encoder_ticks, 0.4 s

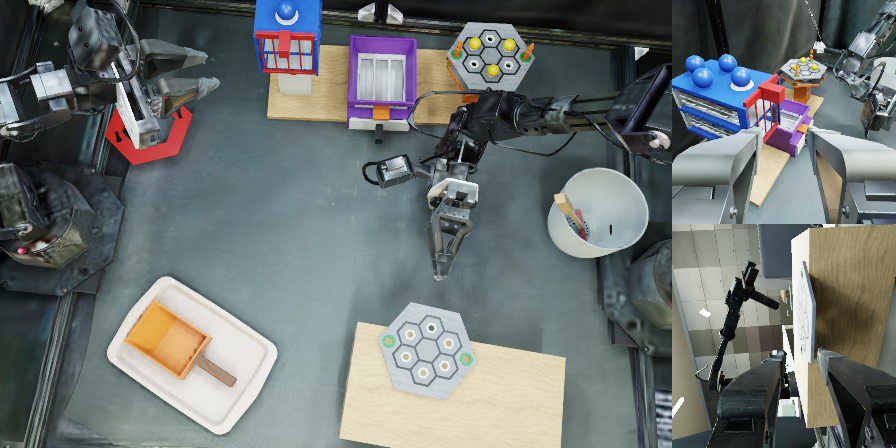R joints -30 29 24 71 98 -56, -32 -110 120, -98 17 -7, 7 -2 -100, 21. L joints 30 -55 61 9 8 -9, 151 214 270, 49 -83 -27, -86 -51 0, 29. Camera -225 24 916, 29 2 -96, 10 -99 1
1712,2383,2317,2861,3163,1413,21,2386,1424,2747,2145,2140,1948,29

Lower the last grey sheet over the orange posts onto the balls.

1745,2423,2318,2886,3180,1377,22,2386,1424,2747,2145,2140,1948,30
